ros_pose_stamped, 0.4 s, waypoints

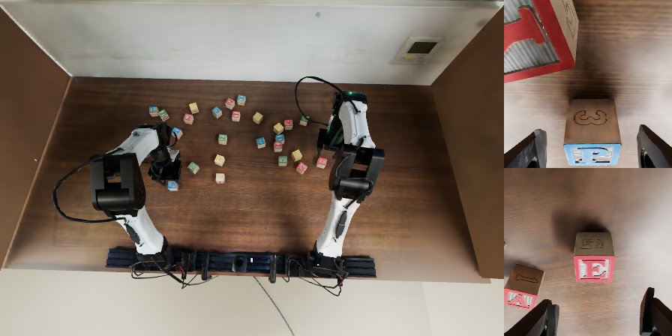R 382 -296 76, -26 7 -96, -23 -97 -1, 55. L 267 270 32, -33 -1 -94, 5 -100 -1, 56. Camera -9 -43 933, 36 2 -93, 4 -100 0
right_pose: {position: {x: 0.3825, y: -0.2961, z: 0.0761}, orientation: {x: -0.984, y: 0.115, z: 0.132, w: 0.020}}
right_gripper: {position: 0.0548}
left_pose: {position: {x: 0.2673, y: 0.2697, z: 0.0319}, orientation: {x: 0.986, y: 0.027, z: -0.166, w: 0.001}}
left_gripper: {position: 0.0559}

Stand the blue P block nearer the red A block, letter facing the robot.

right_gripper: {position: 0.0558}
left_pose: {position: {x: 0.2652, y: 0.2678, z: 0.0215}, orientation: {x: 0.983, y: 0.026, z: -0.179, w: 0.005}}
left_gripper: {position: 0.0556}
